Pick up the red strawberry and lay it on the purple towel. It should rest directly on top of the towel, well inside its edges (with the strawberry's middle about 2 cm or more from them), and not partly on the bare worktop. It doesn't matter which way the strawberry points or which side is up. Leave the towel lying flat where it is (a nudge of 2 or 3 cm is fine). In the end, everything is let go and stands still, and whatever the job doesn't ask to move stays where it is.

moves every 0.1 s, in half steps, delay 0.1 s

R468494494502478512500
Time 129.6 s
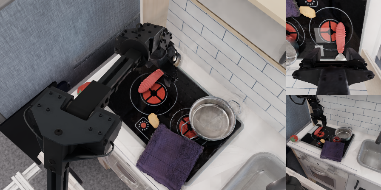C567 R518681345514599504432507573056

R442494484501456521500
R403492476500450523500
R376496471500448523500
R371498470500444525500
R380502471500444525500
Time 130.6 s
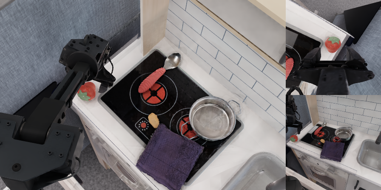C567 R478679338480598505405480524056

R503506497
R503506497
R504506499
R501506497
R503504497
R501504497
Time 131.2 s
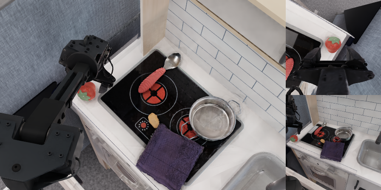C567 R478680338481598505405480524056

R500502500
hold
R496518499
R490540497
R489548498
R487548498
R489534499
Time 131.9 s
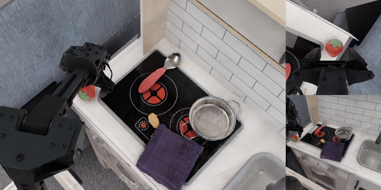C567 R478686338482598507405481526056

R491524499
R496510499498496501460
R497504499498496501460
R497502499501496502460
R497502499501496502462
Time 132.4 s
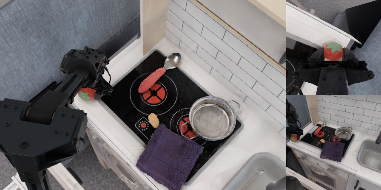C567 R477690338482598506405481526038

R498502501500498500462
R497502499500498500462
R504480499
R508458497
R522442484
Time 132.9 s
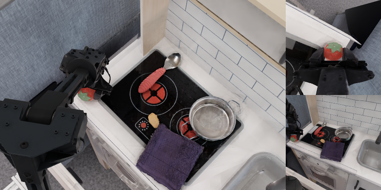C567 R476689337481598505405480526038

R534430476
R528454484
R518484496
R506496498
R504498499
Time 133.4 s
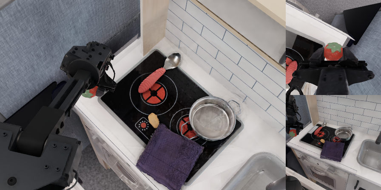C567 R479678335480598507406478526038

R504498499
R506498498
R504498499
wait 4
R520500485499500496490
R540500467497500491490
R565500448496502489490
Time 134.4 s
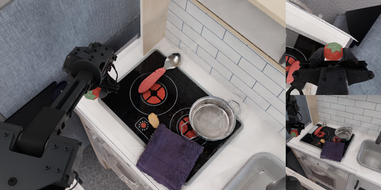C567 R482679333482598506405481525038

R577500436497502491490
R586500430497504491490
R588498430496504489490
R587498428496504489490
R587498428499504490490
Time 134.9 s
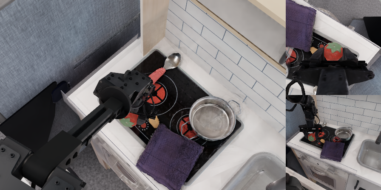C567 R503679317493600503403492524038

R577506436499506490490
R569512443498506488490
R548528460500504494490
R531538474
R514536487
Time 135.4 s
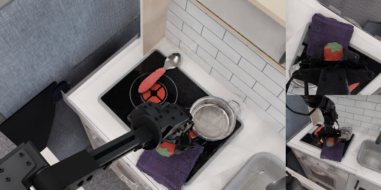C567 R520681304501600501403501525038

R505528496
R500516500
R500506500
hold
hold
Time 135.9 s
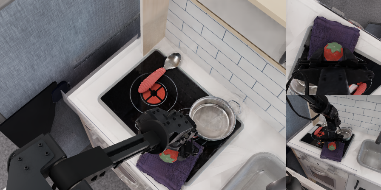C567 R521686302501600500403500526038

hold
hold
hold
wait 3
R500498500500500500519
R500496500500500500519
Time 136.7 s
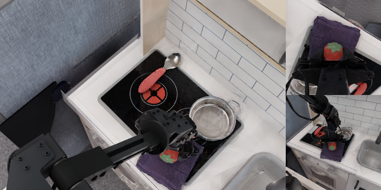C567 R521686302501600501403501526039

R498476501498500501515
R498454501
R501428502
R506410506
R506440504
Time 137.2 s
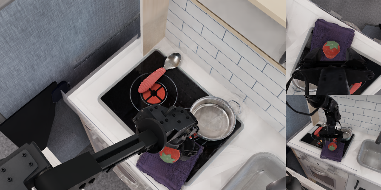C567 R520677302498600499403499526055

R503478503
R501492502
R500494500
R498494501
R500494500
hold
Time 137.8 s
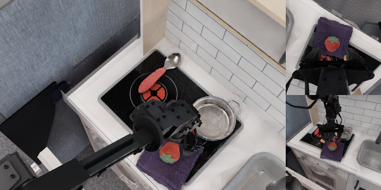C567 R521672302500600501403500525055

hold
hold
hold
hold
hold
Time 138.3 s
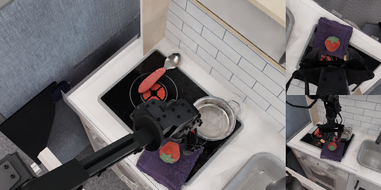C567 R521672302500600500403500525055

hold
hold
hold
hold
hold
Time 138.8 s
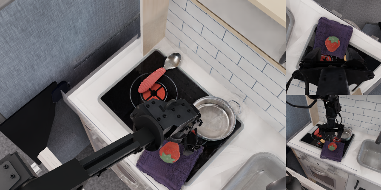C567 R521672302500600500403500525055

hold
hold
hold
hold
hold
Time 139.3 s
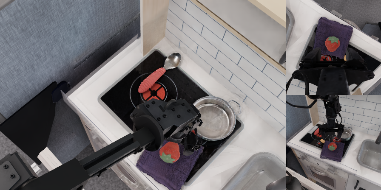C567 R521672302500600500403500525055

done
